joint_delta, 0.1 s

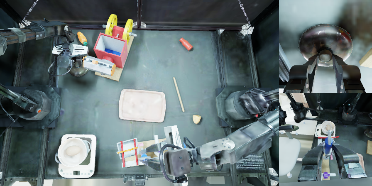R joints 29 -7 11 -41 32 46, -187 2 327, -10 88 -47, 99 13 3, 15. L joints 60 9 36 -10 63 155, 210 309 30, -34 1 -94, -1 -100 -1, 23. Camera -122 33 850, 22 -4 -97, -1 -100 4

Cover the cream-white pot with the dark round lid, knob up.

R500500500500500500485 L500483493502525495477
